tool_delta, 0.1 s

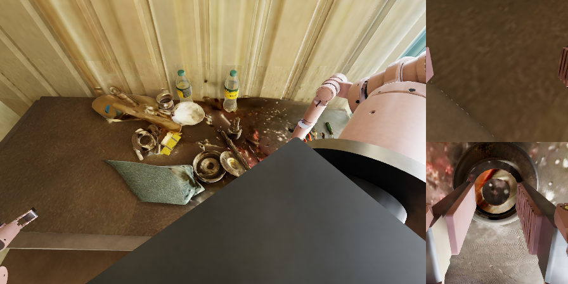R 370 731 481, 0 100 1, 78 -1 63, 30. L -693 695 161, -43 65 62, 80 -4 59, 81. Base. Head -35 54. Camera 791, 0 82 58, 100 0 0

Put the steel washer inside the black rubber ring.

R499500503500500500495 L500500500500500500500 E500500
